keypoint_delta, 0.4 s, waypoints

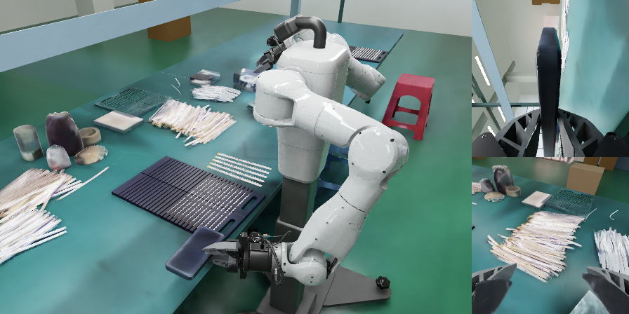R 95 535 1577, -81 57 11, 11 -5 99, 79. L -70 699 649, -100 0 9, 0 100 0, 15. Camera 803, 0 53 85, 100 0 0

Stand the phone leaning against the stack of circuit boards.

L417452498517492569521524582
